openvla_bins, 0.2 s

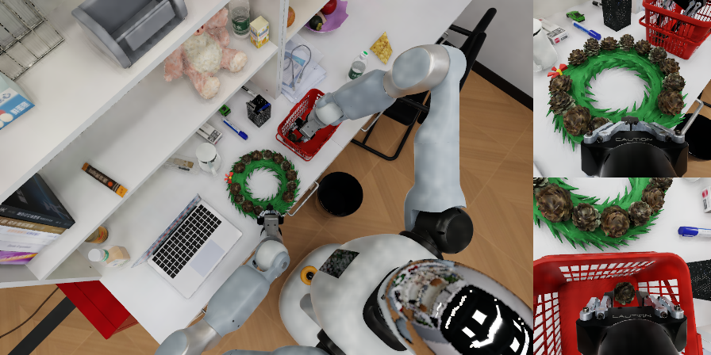R 106 -161 1284, -33 19 92, -69 -71 -10, 38. L 11 102 1205, -2 -45 89, 100 -3 1, 0. Camera 1227, 0 -27 -96

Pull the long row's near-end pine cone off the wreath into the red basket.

129 126 120 128 128 128 94 128 128 128 128 128 128 0
